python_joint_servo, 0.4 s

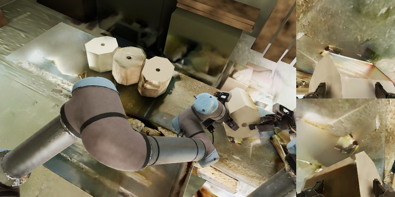R joints 52 -59 92 -101 -51 -95, 630 -460 94, 16 68 -72, -79 52 31, 88. L joints 33 -38 72 -169 -89 -8, 622 -345 97, 41 -59 -70, 76 64 -10, 88. Camera 18 -4 868, 62 5 -78, 22 -97 11
right.servo_j([0.910, -1.030, 1.598, -1.755, -0.895, -1.659])
right.gripper.move(0.088)
left.servo_j([0.582, -0.660, 1.252, -2.956, -1.553, -0.148])
left.gripper.move(0.088)

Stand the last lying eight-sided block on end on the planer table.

right.servo_j([0.976, -1.057, 1.573, -1.658, -0.933, -1.525])
left.servo_j([0.632, -0.734, 1.279, -2.832, -1.696, -0.175])
